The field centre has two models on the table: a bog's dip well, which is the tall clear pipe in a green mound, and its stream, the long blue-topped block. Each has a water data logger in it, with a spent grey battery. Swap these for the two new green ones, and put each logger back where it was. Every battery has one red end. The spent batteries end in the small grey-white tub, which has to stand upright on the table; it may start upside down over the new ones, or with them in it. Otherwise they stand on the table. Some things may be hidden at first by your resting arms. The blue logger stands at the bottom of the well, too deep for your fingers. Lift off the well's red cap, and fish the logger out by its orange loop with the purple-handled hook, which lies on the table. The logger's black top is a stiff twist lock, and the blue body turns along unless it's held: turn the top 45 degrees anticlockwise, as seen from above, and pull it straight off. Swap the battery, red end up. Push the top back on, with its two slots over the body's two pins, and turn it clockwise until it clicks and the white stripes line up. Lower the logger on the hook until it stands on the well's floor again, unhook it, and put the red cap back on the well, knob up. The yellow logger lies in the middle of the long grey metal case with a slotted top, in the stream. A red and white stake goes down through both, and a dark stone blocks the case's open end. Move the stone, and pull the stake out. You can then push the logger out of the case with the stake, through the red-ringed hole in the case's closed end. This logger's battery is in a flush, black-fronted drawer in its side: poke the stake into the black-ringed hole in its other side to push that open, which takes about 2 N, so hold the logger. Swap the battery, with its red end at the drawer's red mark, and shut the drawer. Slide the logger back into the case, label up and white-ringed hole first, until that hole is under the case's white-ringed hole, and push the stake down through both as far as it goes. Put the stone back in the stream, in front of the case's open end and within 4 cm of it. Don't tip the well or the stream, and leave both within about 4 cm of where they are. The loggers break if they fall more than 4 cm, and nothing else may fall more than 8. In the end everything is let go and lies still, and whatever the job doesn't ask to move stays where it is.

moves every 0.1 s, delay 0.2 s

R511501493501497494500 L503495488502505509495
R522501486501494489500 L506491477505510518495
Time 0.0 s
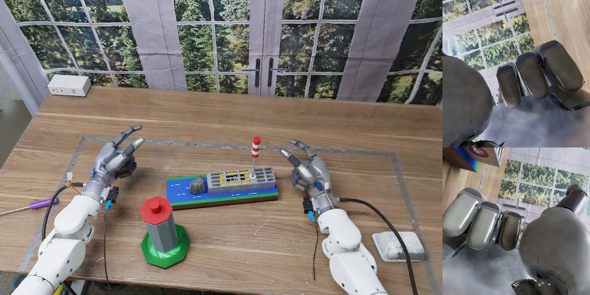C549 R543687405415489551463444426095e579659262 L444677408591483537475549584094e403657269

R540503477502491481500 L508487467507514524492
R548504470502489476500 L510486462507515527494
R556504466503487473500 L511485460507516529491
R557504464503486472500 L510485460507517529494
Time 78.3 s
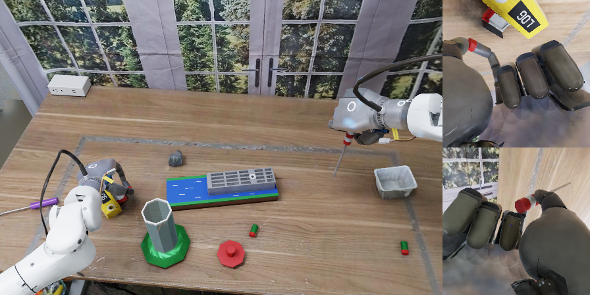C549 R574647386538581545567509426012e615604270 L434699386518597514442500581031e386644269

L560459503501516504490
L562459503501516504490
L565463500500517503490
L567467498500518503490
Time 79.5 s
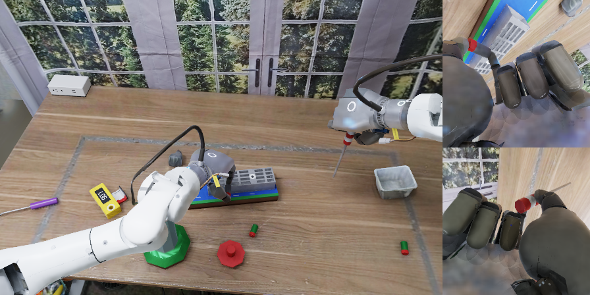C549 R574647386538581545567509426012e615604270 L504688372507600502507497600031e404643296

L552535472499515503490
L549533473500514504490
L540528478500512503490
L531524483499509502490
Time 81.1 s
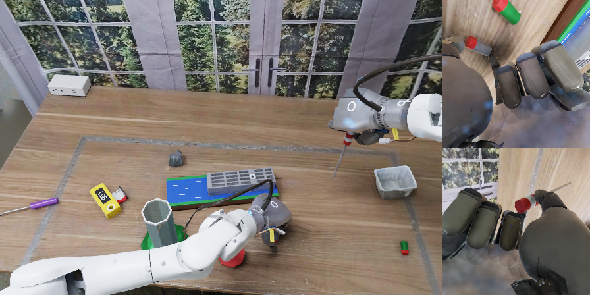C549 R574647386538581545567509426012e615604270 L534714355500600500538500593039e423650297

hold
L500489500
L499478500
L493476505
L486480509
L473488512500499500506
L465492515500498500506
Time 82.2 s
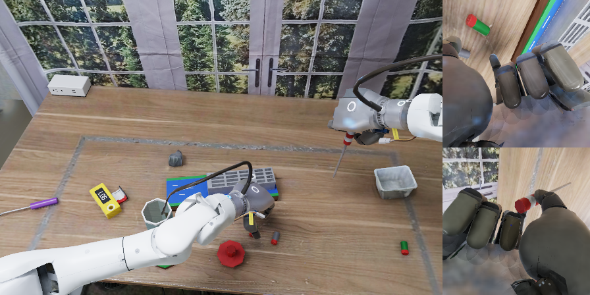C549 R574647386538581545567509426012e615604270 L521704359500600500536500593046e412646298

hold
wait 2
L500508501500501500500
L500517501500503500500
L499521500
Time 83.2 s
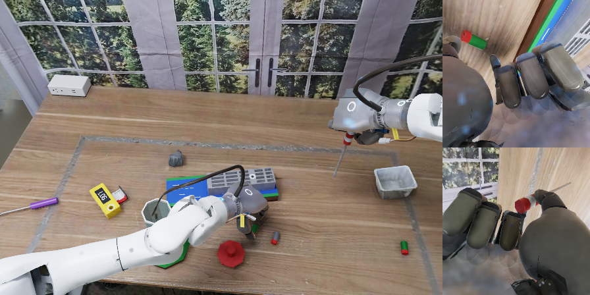C549 R574647386538581545567509426012e615604270 L519711361500600500538500592046e411646296

L500505499499501500460
L500501500500500500473
L500501500500499500473
L500501500500500500473
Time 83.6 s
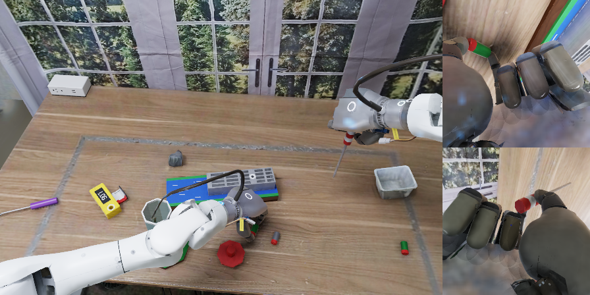C549 R574647386538581545567509426012e615604270 L519714361500600500539500592031e411647296

hold
hold
hold
hold
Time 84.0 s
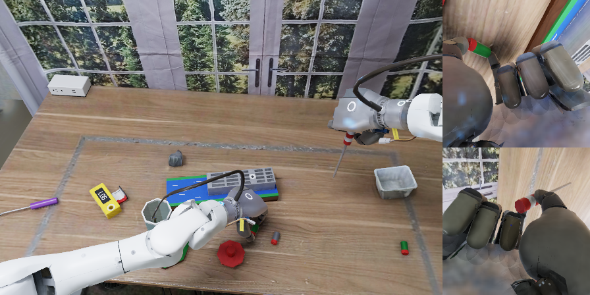C549 R574647386538581545567509426012e615604270 L519714361500600500539500592031e411647296

L499487501
L499474502
L495454508501498499490
L490443513502495499490
L474445521502490497490
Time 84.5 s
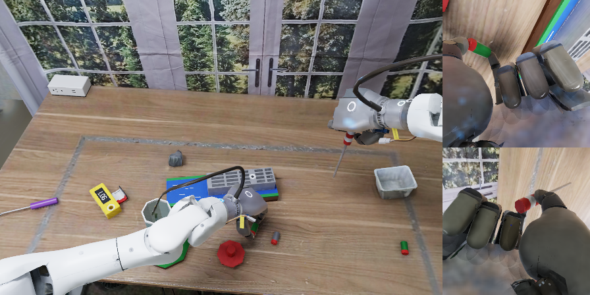C549 R574647386538581545567509426012e615604270 L519709360499600498539502592031e410645296

L461451526502486496490
L447460531502482496490
L446464530502482495490
L445466530502481495490
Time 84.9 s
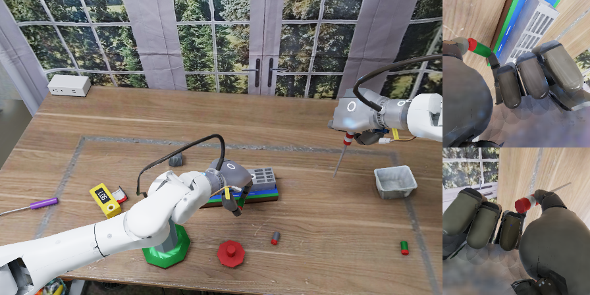C549 R574647386538581545567509426012e615604270 L507690369503600500524500597031e403641297

L445466530502481495490
L442472528502480495490
L438478526502479495490
L436497517501479495490
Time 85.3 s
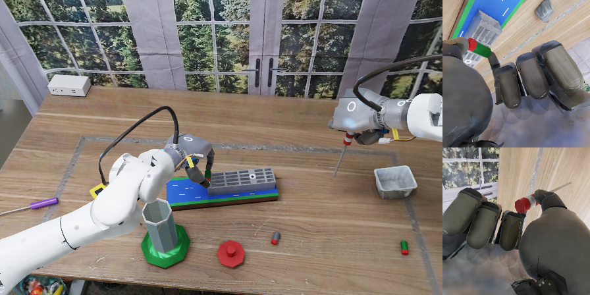C549 R574647386538581545567509426012e615604270 L485677381510599503497497600031e394637292

L436512511502480495490
L438530501501481496490
L441539496500482496490
L442544493499482496490
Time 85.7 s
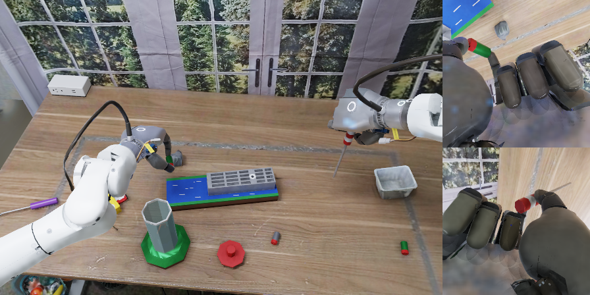C549 R574647386538581545567509426012e615604270 L460677389515598509468496595031e388637284

L440544493500482496490
L444541494500484497490
L448538494500485497490
L461528495500488497490
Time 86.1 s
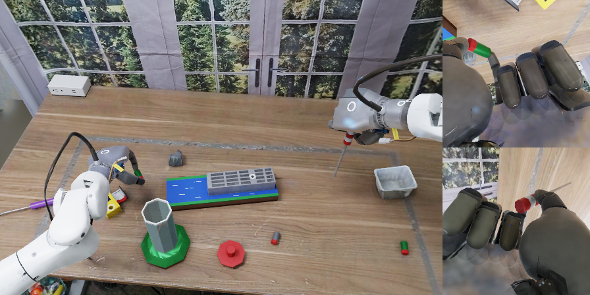C549 R574647386538581545567509426012e615604270 L441691388518597514449497586031e385642272

L471521496500491498490
L486510499500495499490
L496503500
hold
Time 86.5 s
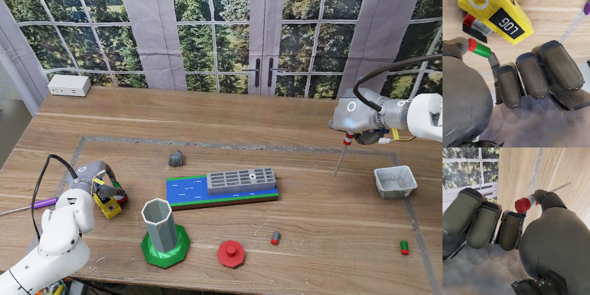C549 R574647386538581545567509426012e615604270 L423704386519597517434500575031e386646264

L500498501
L500497501
L500497501
L500498501
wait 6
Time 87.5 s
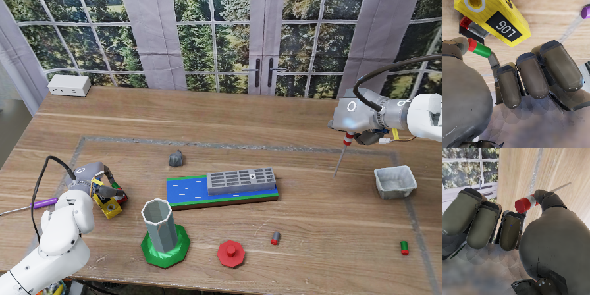C549 R574647386538581545567509426012e615604270 L423704386519597517433500575031e386647264

L500508500
L501517499
L501520498499499499490
L501519497
L501515498
L501514498
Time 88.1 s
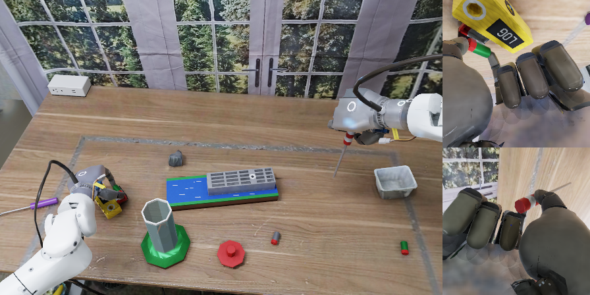C549 R574647386538581545567509426012e615604270 L423708387519597517433500574031e388648264

L501511497499500500514
L501506498499500500514
L501503499500500500512
L501502499
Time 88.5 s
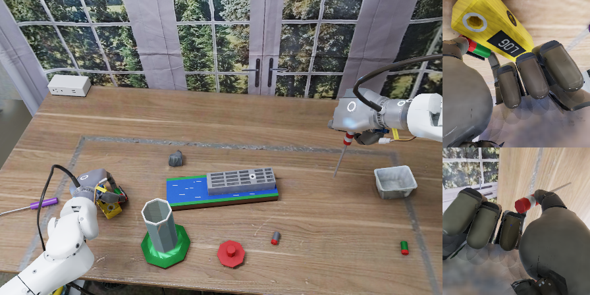C549 R574647386538581545567509426012e615604270 L423712387519597517433501574034e389649263

L500502499
L500503498
L500502499
hold
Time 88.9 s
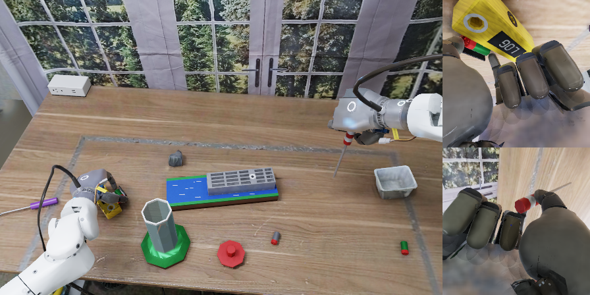C549 R574647386538581545567509426012e615604270 L423712387519597517433500574040e389650263

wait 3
L501489500
L501477500
L499473501501509504506
L496475502501518507506
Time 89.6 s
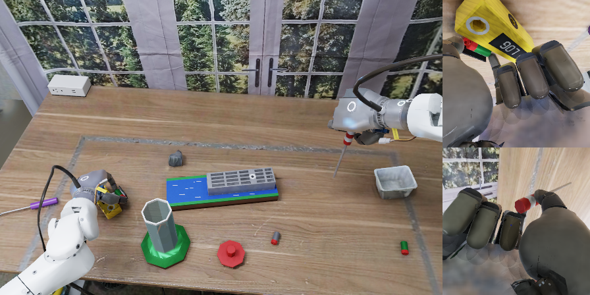C549 R574647386538581545567509426012e615604270 L423711386520597516433502574040e388648263

L493484500501524510511
L491491500501527512509
L490495499501528513511
L489495500501528513508
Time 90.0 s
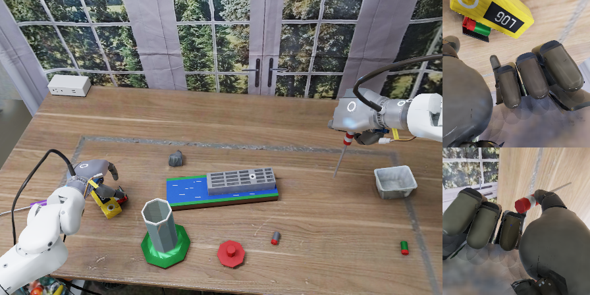C549 R574647386538581545567509426012e615604270 L424703386514598513456495589050e379638263

L490494501501529513511
L489494501501528513509
L489493503501528513511
L490493503501528513508
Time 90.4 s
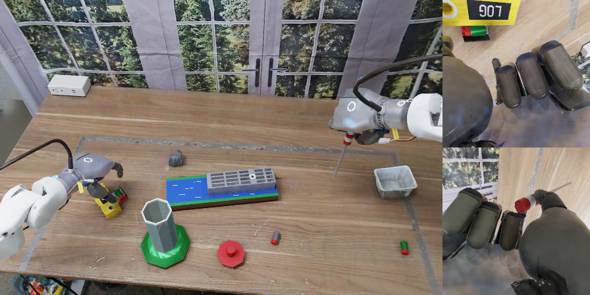C549 R574647386538581545567509426012e615604270 L422702385502599511498489599064e373627266

L490493504501528512512
L491494505501528511509
L492494505501528511511
L493493506501528511508
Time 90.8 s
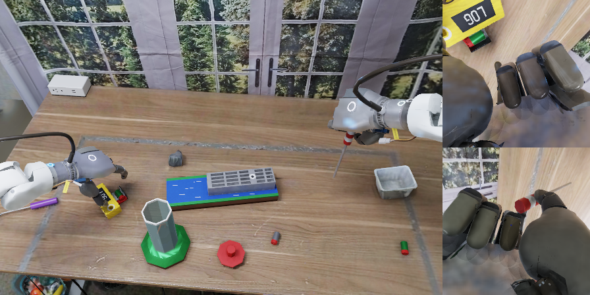C549 R574647386538581545567509426012e615604270 L419701384489598514541492591079e374622275

L495492507501523509508
L497492507502518507506
L499494506501510503500
L501496503
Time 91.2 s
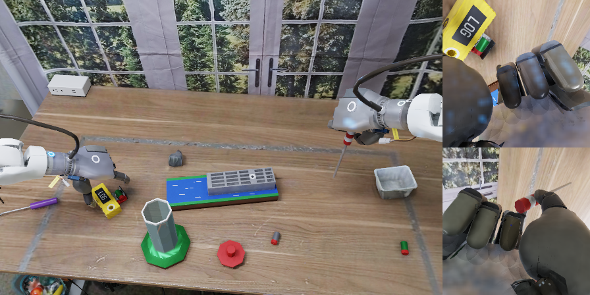C549 R574647386538581545567509426012e615604270 L417701384481596520572499570091e379620287

L500498502
hold
hold
hold
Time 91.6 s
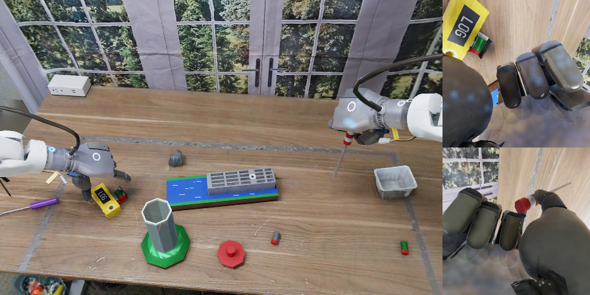C549 R574647386538581545567509426012e615604270 L417700385481596522576500565092e380619291

L497509502
L495518504
L495524505
L496524506
L496521506
L496519505
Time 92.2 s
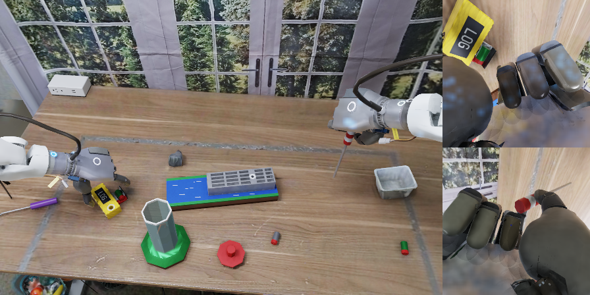C549 R574647386538581545567509426012e615604270 L415707386481596522576500565092e383621293

L498510504501500500460
L500503502500500500460
L501500501500500500460
L501499501501500500460
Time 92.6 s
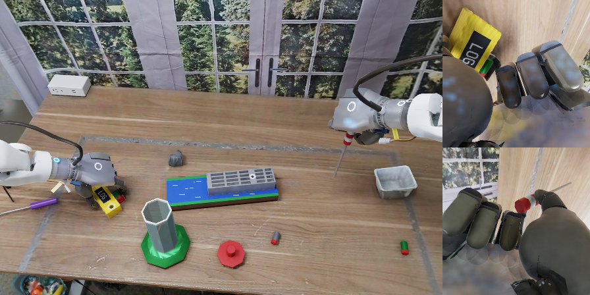C549 R574647386538581545567509426012e615604270 L414713388481596522576501565069e386622296

L500499501501500500462
L499499500500500500462
L499499501500500500462
hold
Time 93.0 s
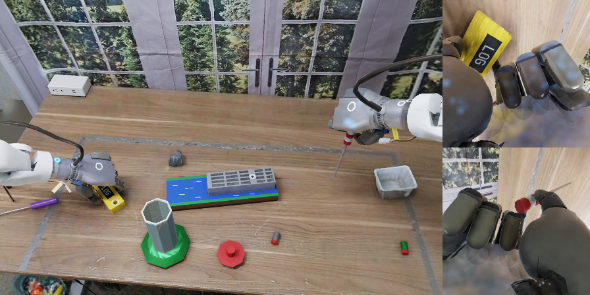C549 R574647386538581545567509426012e615604270 L414713388481596522576500565041e386622296

hold
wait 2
R489501501500499500491 L502488500
R478502503499498501491 L502477500
R461502505499496501491 L513474501501492502490
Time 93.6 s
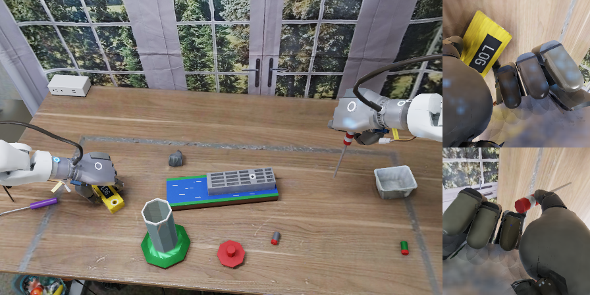C549 R573647386539581545567509426012e615604271 L414712388481596522576501565041e385622295

R452502506499496501491e485524526 L525478502502485503490
R443502507499495502491e480525530 L545488497502479504490
R438502507499494503491 L553497494501474505490
R437502508500494502491 L562499491501472505490
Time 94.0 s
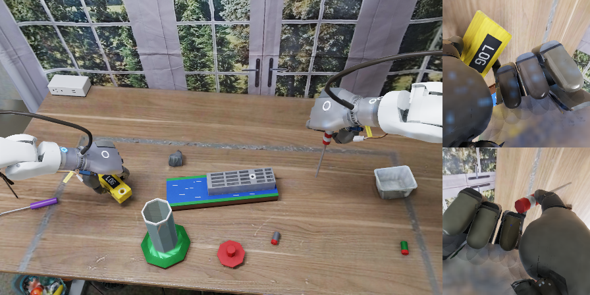C549 R562649388537582544569508428012e612610277 L419703390477595521568500574041e381622290

R437502508500494501491 L568498491502472504490
R443502507499495501491 L571495493503473503490
R450502506499496501491 L571495494502473503490
R463501506499497501491 L566497495501476502490
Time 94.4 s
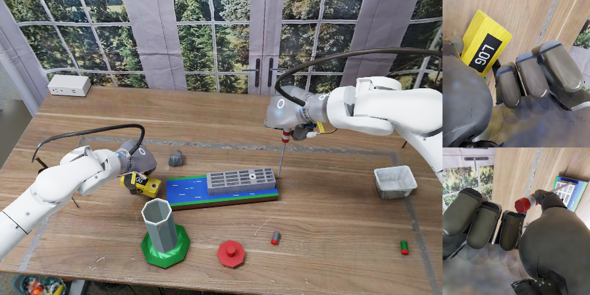C549 R535651391531583546574509434012e602618291 L441701389459591509526502596041e389638284

R471501504499497501491 L560497497501480501490
R487500503 L541504500501488501490
R496499501 L530511501500496500490
L512510500
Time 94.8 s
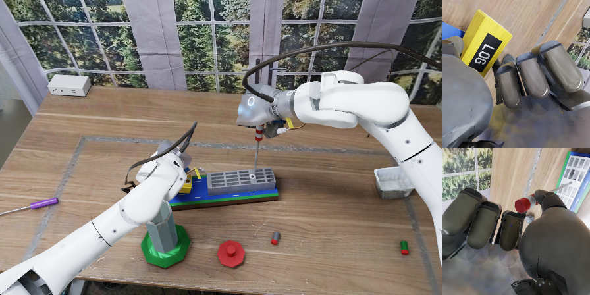C549 R521652393528584546577509437012e594620298 L464699388454589498494499600041e411650291

L503504499
hold
hold
hold
